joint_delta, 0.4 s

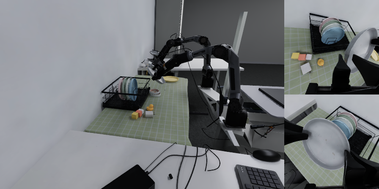R joints 13 101 -85 17 43 -31, 454 -160 261, 51 33 -79, 55 -84 0, 4. L joints -28 105 -78 -29 19 6, 436 7 240, 56 -52 -65, -40 -85 34, 35. Camera 404 1121 576, 10 -92 -39, -99 -11 0

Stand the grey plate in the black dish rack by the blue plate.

R503498497494500502496 L534372580539548480501
